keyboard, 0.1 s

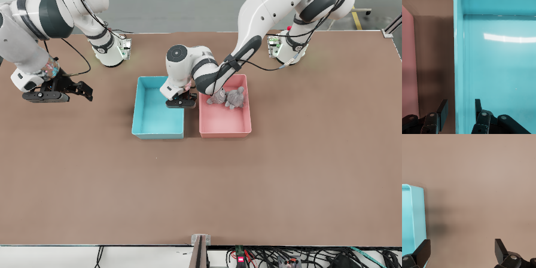R -496 664 387, -1 100 0, -100 -1 -1, 86. L -108 852 460, -6 100 -1, -100 -6 -1, 38. Camera 936, -2 94 34, 100 2 0

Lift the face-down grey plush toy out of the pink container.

R> d10 f1 w3 e1 x22 L> d7 r16 s1 j1 z4
